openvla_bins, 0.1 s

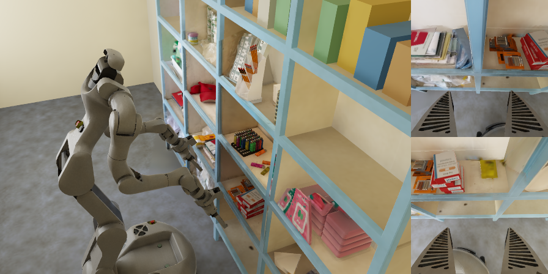R 78 430 1973, 43 62 66, 37 55 -75, 119. L -53 168 2314, 50 59 64, 39 51 -77, 118. Base. Camera 1269, 0 -83 -56

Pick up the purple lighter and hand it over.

128 128 128 128 128 128 253 128 128 128 128 128 128 252 132 129 128
